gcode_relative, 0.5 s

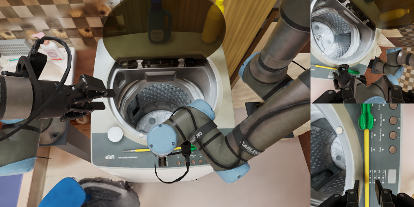R -110 -9 15, 12 -4 -99, -99 -3 -11, 32. L -55 130 362, 30 -64 -71, 30 -64 71, 48. Camera -274 5 824, 40 1 -92, -3 -100 -2

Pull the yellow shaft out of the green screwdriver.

T1 G91 G1 X1.4 Y-1.5 Z-16.5 A-0.1 B-0.6 C-0.7 S32.4
